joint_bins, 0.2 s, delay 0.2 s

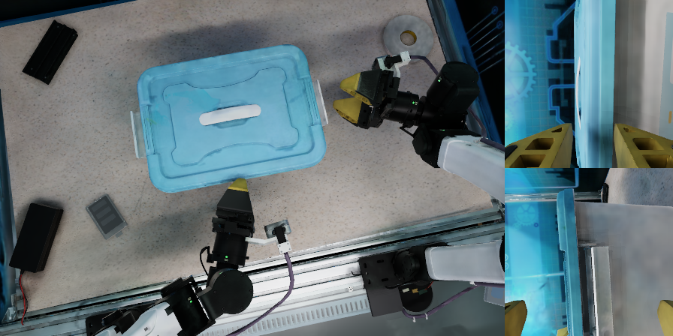R joints -10 98 38 37 -73 68, 367 -209 160, 43 89 -11, -6 -9 -99, 86. L joints -72 80 26 41 -51 75, 229 19 184, 92 -35 -15, -16 -2 -99, 26. Camera 172 13 761, 15 -3 -99, -20 -98 0

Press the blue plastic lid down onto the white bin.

128 128 128 128 128 128 237 130 128 128 128 130 129 71
